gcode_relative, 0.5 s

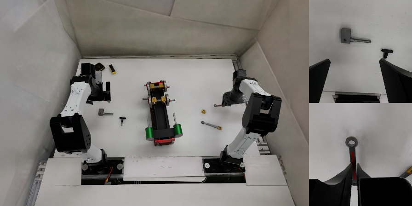R 339 -374 54, 12 -17 -98, -99 -7 -11, 8. L 320 335 141, 37 3 -93, 8 -100 0, 88. Camera -178 44 953, 51 0 -86, -1 -100 0

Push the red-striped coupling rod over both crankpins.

T1 G91 G1 X82.5 Y89.3 Z40.0 A18.9 B-27.4 C7.6 S0.0
T2 G91 G1 X0.0 Y0.0 Z0.0 A0.0 B0.0 C0.0 S89.3
